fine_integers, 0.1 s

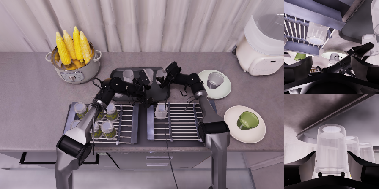R 612 -114 60, 58 61 -54, -73 69 0, 58. L 432 -51 151, 20 -72 -67, 94 34 -8, 85. Camera 10 -11 859, 51 1 -86, -1 -100 -1
61207,-11416,5982,-8640,19969,4706,5778,43198,-5109,15084,13422,20017,-6970,8486

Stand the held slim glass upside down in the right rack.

61275,-11442,7603,-8518,19843,4699,4322,44072,-4705,17036,12615,19709,-7702,8512
